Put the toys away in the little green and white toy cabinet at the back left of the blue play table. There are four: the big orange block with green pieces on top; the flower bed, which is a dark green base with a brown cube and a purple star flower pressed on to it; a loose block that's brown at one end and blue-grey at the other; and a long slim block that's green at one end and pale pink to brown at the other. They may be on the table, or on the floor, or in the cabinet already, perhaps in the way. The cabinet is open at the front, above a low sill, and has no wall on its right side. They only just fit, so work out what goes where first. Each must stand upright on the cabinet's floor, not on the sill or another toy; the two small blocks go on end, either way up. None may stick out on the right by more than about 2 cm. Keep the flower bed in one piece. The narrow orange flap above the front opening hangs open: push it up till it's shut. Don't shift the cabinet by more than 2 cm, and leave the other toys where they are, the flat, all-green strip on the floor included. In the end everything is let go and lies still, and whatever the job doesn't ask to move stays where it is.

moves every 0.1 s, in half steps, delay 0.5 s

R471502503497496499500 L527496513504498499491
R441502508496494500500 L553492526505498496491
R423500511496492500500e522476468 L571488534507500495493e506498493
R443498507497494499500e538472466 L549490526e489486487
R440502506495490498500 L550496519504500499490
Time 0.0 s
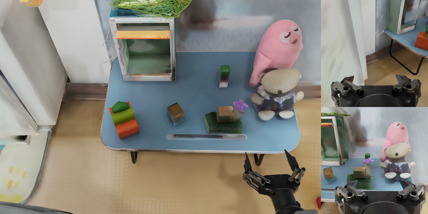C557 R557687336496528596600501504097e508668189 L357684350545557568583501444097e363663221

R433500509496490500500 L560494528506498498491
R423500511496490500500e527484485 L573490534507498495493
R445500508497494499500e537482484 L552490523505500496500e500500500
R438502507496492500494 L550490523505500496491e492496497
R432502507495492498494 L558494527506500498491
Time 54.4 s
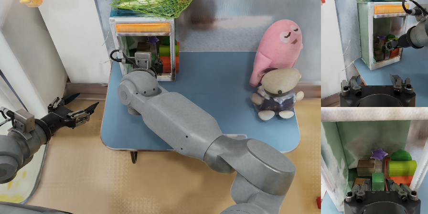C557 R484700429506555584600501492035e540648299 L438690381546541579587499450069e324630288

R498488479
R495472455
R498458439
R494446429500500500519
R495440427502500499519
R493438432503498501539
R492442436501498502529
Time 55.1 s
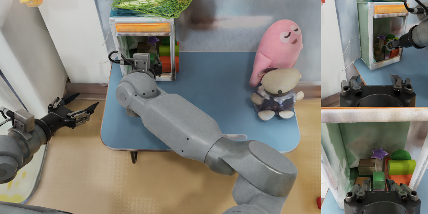C557 R484698426507555583600500492036e542649298 L438690381546541579587499450069e324630288

R497464465501498502519
R498484488501498502505
R504500499
hold
hold
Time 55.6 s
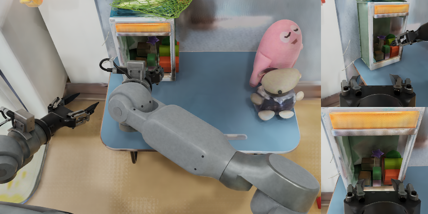C557 R482687410507554584600500492061e549649292 L438690381546541579587499450069e324630288

hold
hold
hold
hold
hold
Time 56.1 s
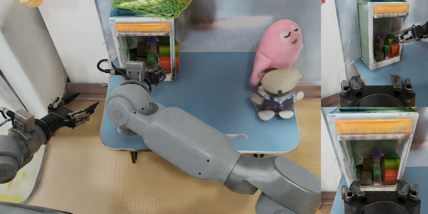C557 R482683406506554584600501492079e551649291 L438690381546541579587499450069e324630288

hold
hold
hold
hold
hold
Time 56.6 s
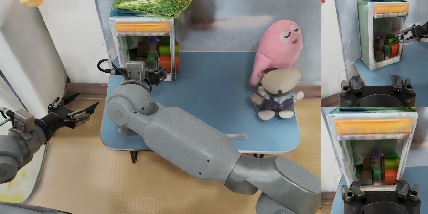C557 R482683406506554584600501492079e551649291 L438690381546541579587499450069e324630288

done
